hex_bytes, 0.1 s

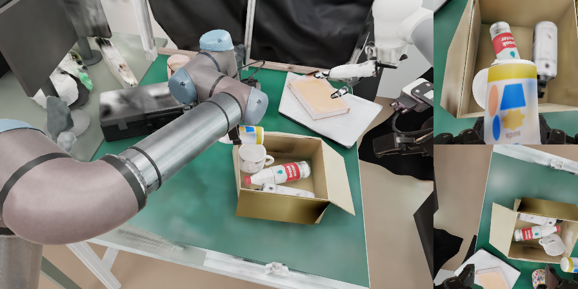R 356 459 374, -1 87 49, -100 0 -1, 87. L 61 684 621, 20 97 -9, -6 -8 -99, 65. Camera 892, 0 76 65, 100 0 0

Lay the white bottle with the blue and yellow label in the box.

80080080080080080000C8DD85B7F57FA8047E6B66
